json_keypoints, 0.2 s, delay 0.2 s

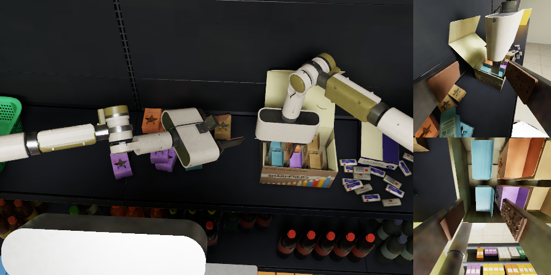R 553 -253 122, 3 1 -100, -3 -100 -1, 56. L 540 -113 240, 48 -79 -38, -87 -48 -10, 70. Camera -61 -82 1083, 56 3 -83, 5 -100 0
{"right": {"points": [550.2, -253.5, 242.3, 554.8, -214.7, 122.6, 552.2, -291.0, 122.1]}, "left": {"points": [482.8, -18.0, 285.8, 501.1, -134.5, 235.4, 579.7, -91.0, 244.4]}}

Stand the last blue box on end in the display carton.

{"right": {"points": [550.6, -253.4, 266.7, 555.4, -214.8, 147.0, 552.7, -290.9, 146.6]}, "left": {"points": [482.7, -17.8, 286.0, 501.2, -134.2, 235.6, 579.4, -90.9, 244.6]}}
